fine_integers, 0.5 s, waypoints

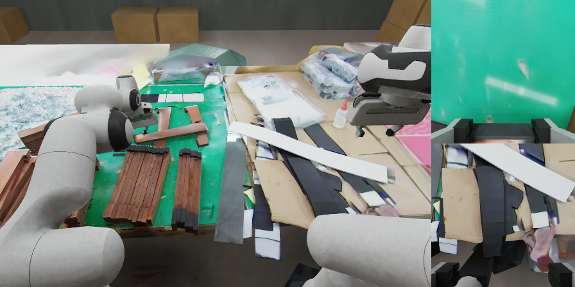R 320 -470 366, -3 2 -100, 1 -100 -2, 78. L 761 335 41, -11 -4 -99, 31 -95 1, 52. Camera -218 24 800, 76 -5 -65, -6 -100 1
31966,-47042,36622,-31260,-215,427,7770,76145,33481,4131,30720,4913,-1873,5213

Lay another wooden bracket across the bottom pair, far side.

31970,-47044,36620,-31258,-222,419,7770,76029,33458,4116,30729,4914,-1898,6474
